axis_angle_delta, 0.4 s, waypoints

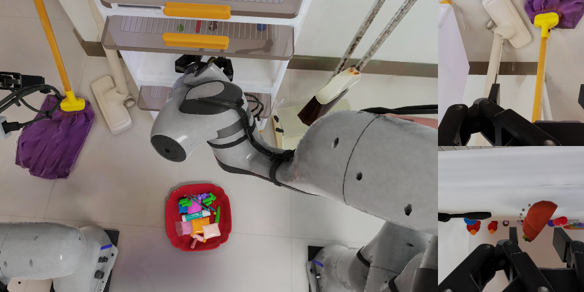R 493 30 354, 90 -14 -41, 15 99 -1, 47. L 350 440 404, 50 1 -86, 0 100 1, 89. Camera 30 -22 969, 33 2 -94, 7 -100 0

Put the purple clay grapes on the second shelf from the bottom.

right position: -11.8 1.2 1.7; rotation: 0.19 0.85 -0.49 1.2; gripper: 4.6
